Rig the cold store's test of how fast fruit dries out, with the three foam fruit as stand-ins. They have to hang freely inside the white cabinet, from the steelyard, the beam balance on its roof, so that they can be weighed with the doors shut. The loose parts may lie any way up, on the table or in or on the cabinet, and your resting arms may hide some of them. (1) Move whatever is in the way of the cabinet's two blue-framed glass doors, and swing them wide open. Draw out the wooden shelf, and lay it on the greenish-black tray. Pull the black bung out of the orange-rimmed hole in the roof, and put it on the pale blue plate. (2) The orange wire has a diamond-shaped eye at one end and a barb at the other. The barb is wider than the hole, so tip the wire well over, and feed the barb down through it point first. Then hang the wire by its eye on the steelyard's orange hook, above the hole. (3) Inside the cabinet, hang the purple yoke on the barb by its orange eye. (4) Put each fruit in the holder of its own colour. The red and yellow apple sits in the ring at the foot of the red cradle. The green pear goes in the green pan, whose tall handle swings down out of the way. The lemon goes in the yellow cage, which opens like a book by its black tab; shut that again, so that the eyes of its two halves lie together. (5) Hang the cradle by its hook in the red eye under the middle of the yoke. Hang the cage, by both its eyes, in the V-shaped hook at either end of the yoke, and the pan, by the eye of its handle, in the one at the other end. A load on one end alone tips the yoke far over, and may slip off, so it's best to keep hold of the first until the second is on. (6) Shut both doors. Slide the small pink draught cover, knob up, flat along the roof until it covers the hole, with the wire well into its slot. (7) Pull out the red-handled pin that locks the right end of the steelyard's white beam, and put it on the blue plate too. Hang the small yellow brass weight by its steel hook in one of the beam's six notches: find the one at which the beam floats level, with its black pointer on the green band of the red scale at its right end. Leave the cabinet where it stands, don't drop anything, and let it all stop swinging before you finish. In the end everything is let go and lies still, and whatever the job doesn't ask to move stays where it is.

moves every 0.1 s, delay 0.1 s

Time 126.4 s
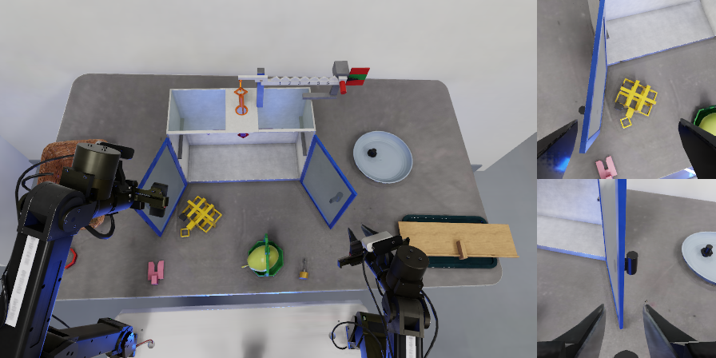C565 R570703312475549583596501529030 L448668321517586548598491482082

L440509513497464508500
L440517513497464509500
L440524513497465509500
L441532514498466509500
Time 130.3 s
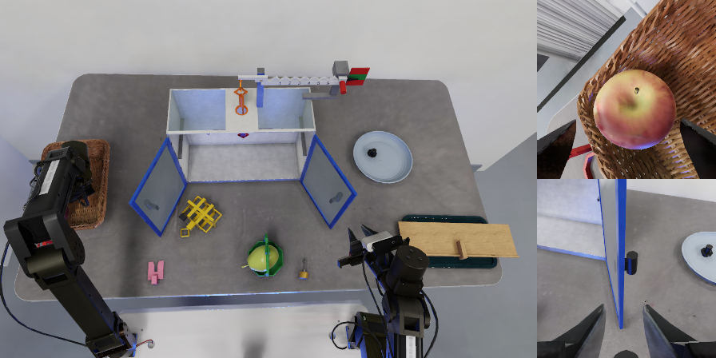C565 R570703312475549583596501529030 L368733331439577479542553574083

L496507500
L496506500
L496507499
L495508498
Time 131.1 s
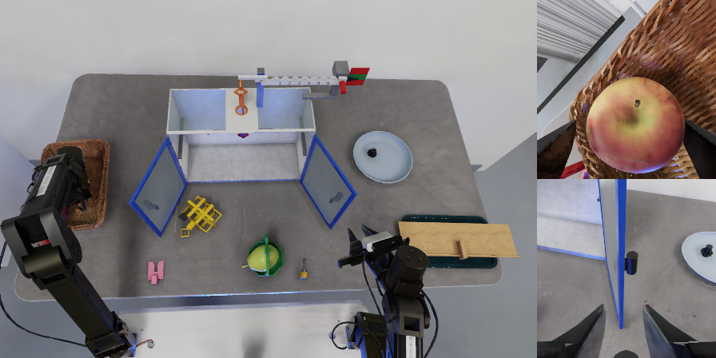C565 R570703312475549583596501529030 L365738330439577479543553573083

L500502500
L500502500
L500502499
L501502499
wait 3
L500501500500500500493
L500501500500500500493
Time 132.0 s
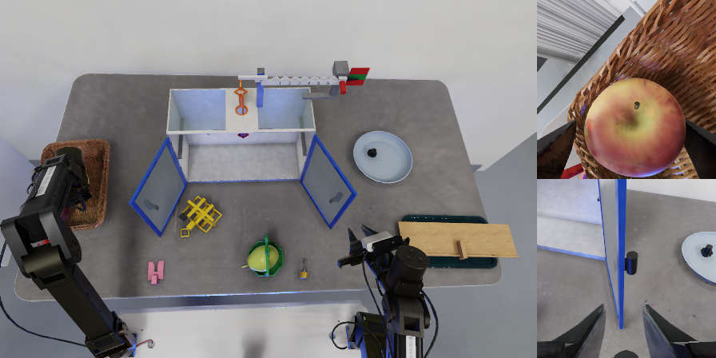C565 R570703312475549583596501529030 L364738330440577479543553573082

L500501500500500500486
L500501500500500500486
L500500500500500500486
L500500500500500500486
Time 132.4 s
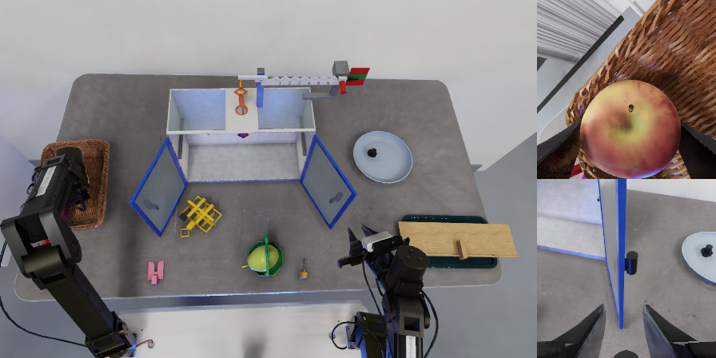C565 R570703312475549583596501529030 L364739330440577480543553573071

L500500499500500500486
L500500499500500500493
L500500500500500500493
L500500500499500500493
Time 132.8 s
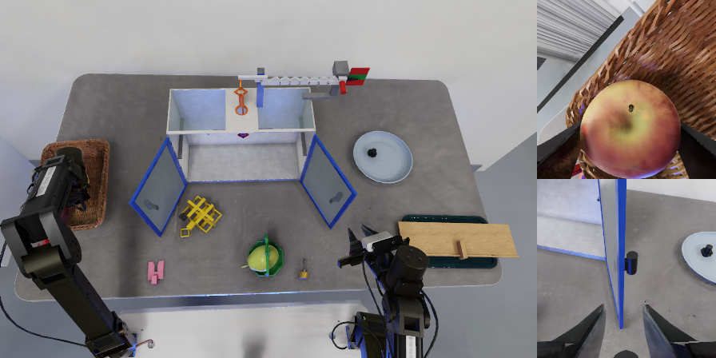C565 R570703312475549583596501529030 L364739330440577480543553573070

hold
hold
hold
hold
L501493500
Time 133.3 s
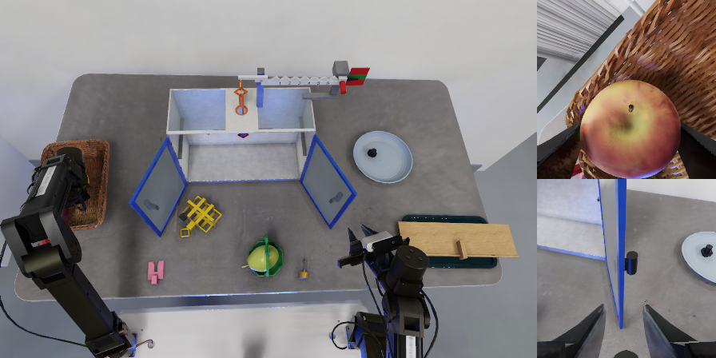C565 R570703312475549583596501529030 L364739330440577480543553573070

L502487500
L503477501
L503470501
L504464501
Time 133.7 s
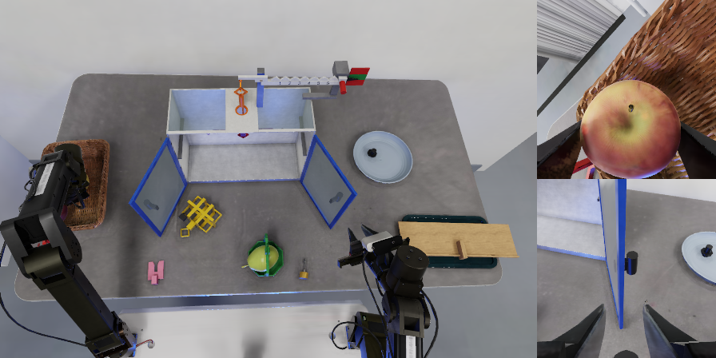C565 R570703312475549583596501529030 L365734331440577479544554572070

L505461500
L501462495497502501490
L495464490495504501490
L481478476493506490490
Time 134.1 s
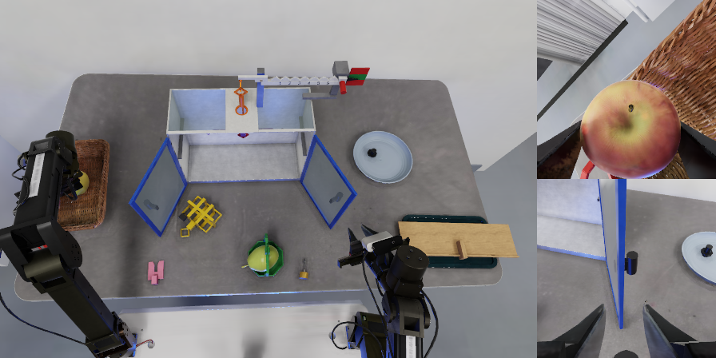C565 R570703312475549583596501529030 L366720331440577480544554572070

L470491465493506479490
L471502461502506472490
L482506465512508470490
L490506472523510475490
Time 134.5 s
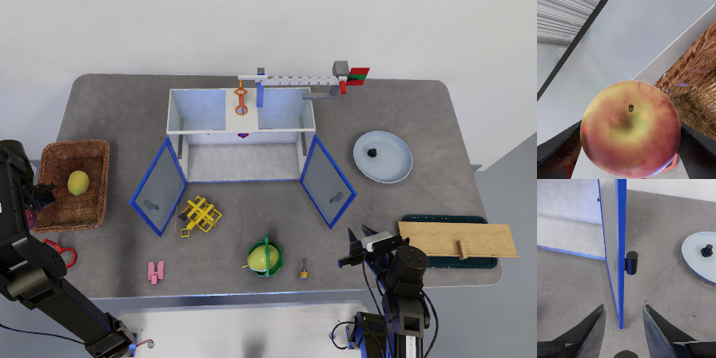C565 R570703312475549583596501529030 L356717317461590481560541569070

L490505477529510481490
L491504481533512490490
L492503483535514496490
L495502484535516504490
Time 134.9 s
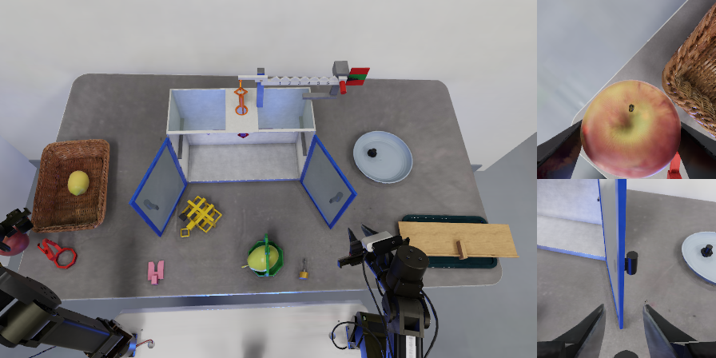C565 R570703312475549583596501529030 L353721304482597516570501571070

L495501485535517510490
L500503484532519515490
L503504484531521519490
L508507488527522520490
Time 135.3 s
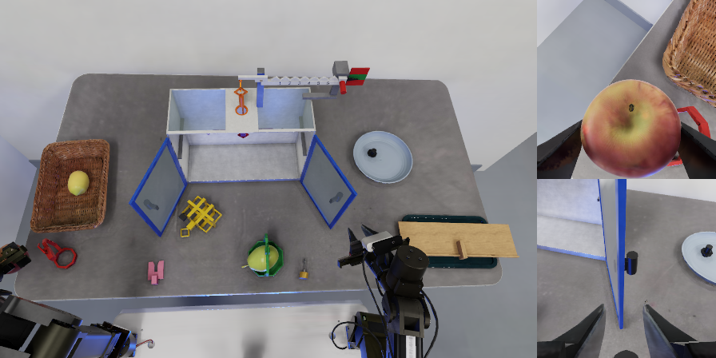C565 R570703312475549583596501529030 L354725294480581555581483555070

L510508491523522521490
L512509494520520519490
L513510496518519516490
L512509498515517513490
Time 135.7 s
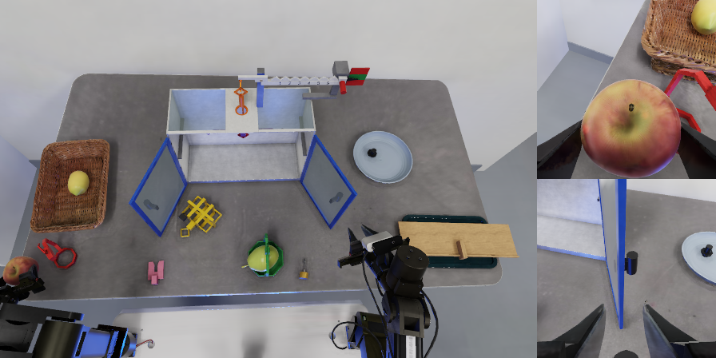C565 R570703312475549583596501529030 L359732288481560578594488532070

L511507499513515511490
L508503500510511509490
L507501501508508507490
L505498502506506505490
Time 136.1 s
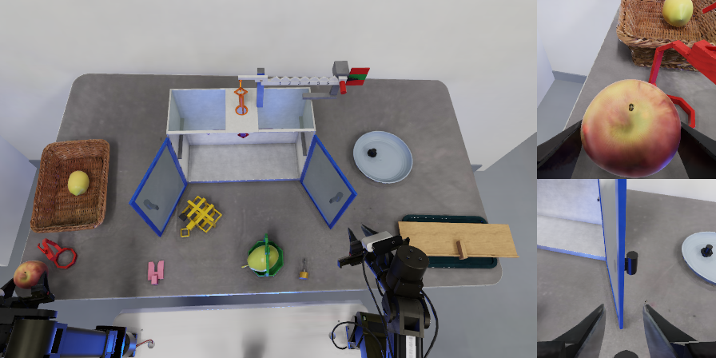C565 R570703312475549583596501529030 L362737287487549586598494517070

L504497502505504504490
L503495502504502503490
L502494502504501502490
L502494502504501501490
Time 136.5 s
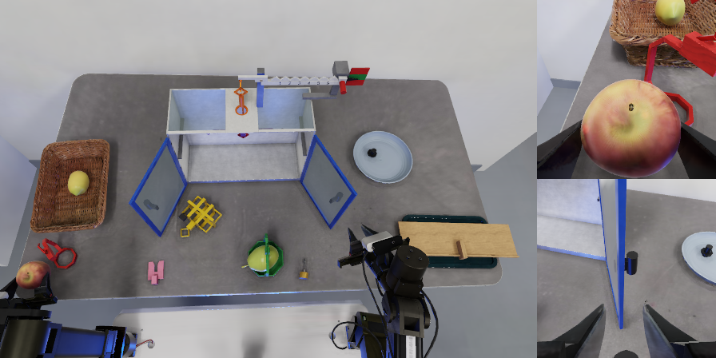C565 R570703312475549583596501529030 L363738287489547588599497514070

L502494502504501501490
L502494502504501501490
L502494502503501501490
L502494502503501501490
L502495502503501501490
L502495502503501500490
L502495502503501500490
L502495502503501500490
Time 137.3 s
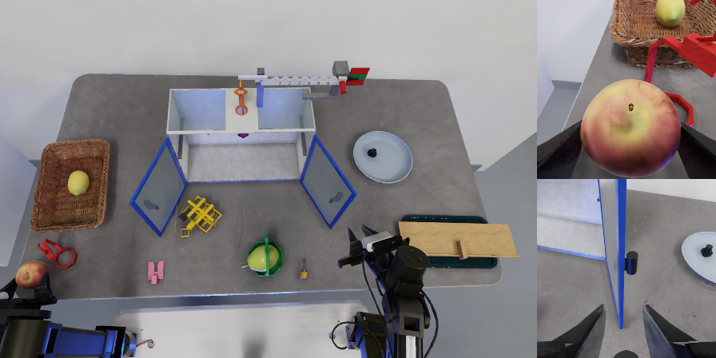C565 R570703312475549583596501529030 L363738287488546588599498514070

L502495502503501501490
L502495502503501501490
L501495502503501501490
L501496501
